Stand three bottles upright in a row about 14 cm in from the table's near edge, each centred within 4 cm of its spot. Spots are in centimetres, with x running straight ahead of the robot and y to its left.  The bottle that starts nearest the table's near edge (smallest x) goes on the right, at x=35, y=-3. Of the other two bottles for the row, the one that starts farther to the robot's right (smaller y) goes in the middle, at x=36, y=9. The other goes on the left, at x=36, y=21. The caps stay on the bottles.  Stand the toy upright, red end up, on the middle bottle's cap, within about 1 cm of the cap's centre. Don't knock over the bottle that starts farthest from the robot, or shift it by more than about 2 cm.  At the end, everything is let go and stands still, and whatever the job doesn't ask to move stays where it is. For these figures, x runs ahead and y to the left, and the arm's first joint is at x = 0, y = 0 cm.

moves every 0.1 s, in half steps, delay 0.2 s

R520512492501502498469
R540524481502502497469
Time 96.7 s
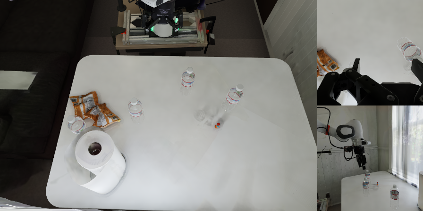C562 R505649405494600494600506506088e510567529

R580548466503504495472
R612568449503506495482
R630584440505508493492
R633592435507510493500
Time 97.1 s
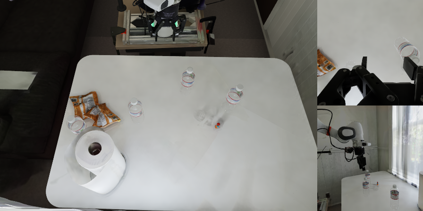C562 R510652404495600495600505506061e510566525

R614588441507510493500
R595578444507510493500
R569564453506510492500
R552554461503508492500
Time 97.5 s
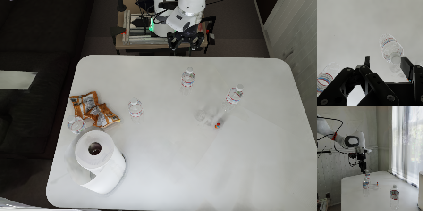C562 R528666397496600498600504504057e511563512

R535542471502508494500
R525534478501506496500
R519518487501504496500
R515506489
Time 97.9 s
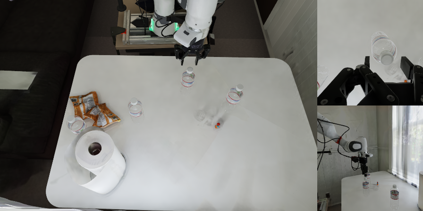C562 R535675393498600500600502502057e513563502

R514498490
R512494489
R512494489
R510496492
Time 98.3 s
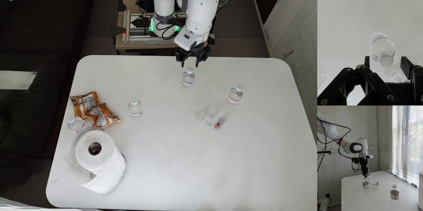C562 R536677393499600501600501502057e513563499

R506500495
R504502498
hold
hold
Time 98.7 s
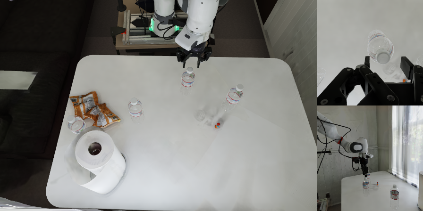C562 R537677392500600500600500501057e513563499

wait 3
R500516500
R500534497
R500544500
R498550503
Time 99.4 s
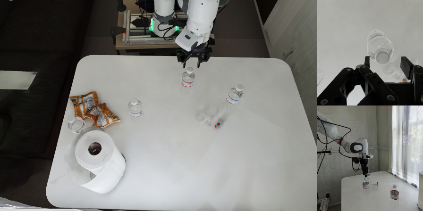C562 R537677391500600500600500501057e513563498

R497538505
R495524507
R494512508499500502493
R494506508499500502493
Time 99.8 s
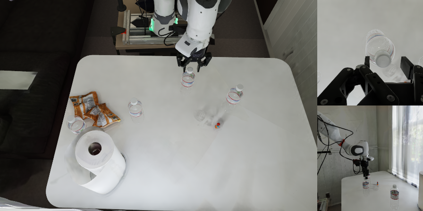C562 R538683390501600501600499500057e513564494

R493504510499500502490
R493504510
R493502507499500502493
R494500505
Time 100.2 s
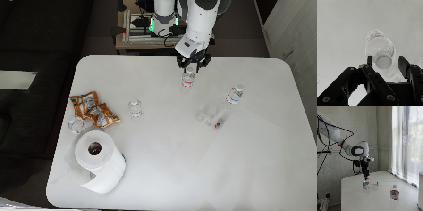C562 R538684390501600501600499500047e513564493

R495498504499500502460
R496496502499500502460
R494498501499500502461
R496500499499500502471
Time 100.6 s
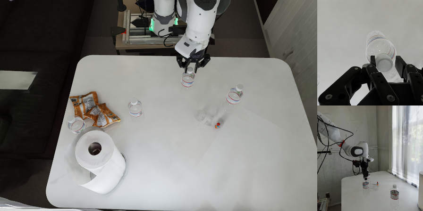C562 R538685391501600501600499500034e513564494

R490472503499500502472
R485446507499500502472
R454432531499500502472
R421424554
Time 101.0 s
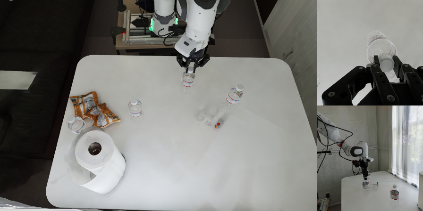C562 R537684391501600500600499500028e513563496

R382438586
R357454607
R359470611
R373476609501494498490
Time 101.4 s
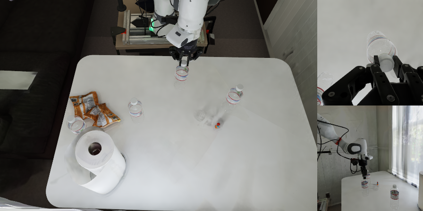C562 R527678398500600500600500497028e512563506

R401488589501492498490
R424496571498492499490
R451510546498492499490
R468520529498492499490
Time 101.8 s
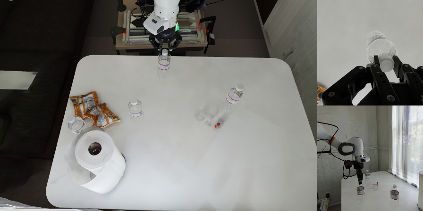C562 R508678412499600501600501497028e510565522

R481522509497492498490
R486522495497494498490
R489516488497494498490
R490512483497494498490
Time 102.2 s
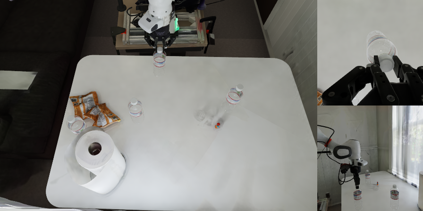C562 R504683419499600502600501498028e510566526

R488504482498494499490
R490502486498494499490
R490502486
R490502486
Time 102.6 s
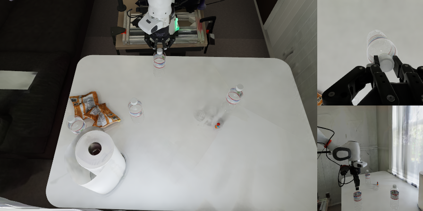C562 R504685419499600500600501498028e510566526

R490502486
R490502486
R492502487
R494502488
R496502492
R497502493
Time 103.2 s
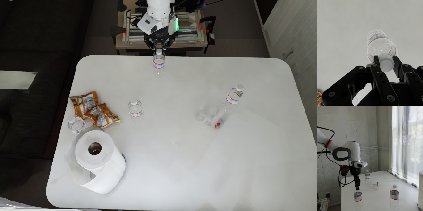C562 R503685418500600499600500500028e510566526

R498502496
hold
hold
R499504502
